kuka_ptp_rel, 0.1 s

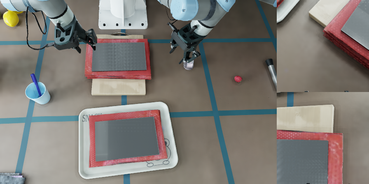R joints 26 -74 114 -74 111 75, 327 -157 105, 1 26 -97, -1 -97 -26, 66. L joints -32 -128 -100 79 -246 160, 364 231 89, 4 -27 -96, -82 -56 13, 60. Camera 850 2 799, -41 7 -91, 6 100 5

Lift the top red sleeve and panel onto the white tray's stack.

R: GRIP(65.4)
L: PTP_REL {A1 0.38, A2 0.07, A3 -0.33, A4 -1.86, A5 0.17, A6 -5.62}
L: GRIP(60.0)
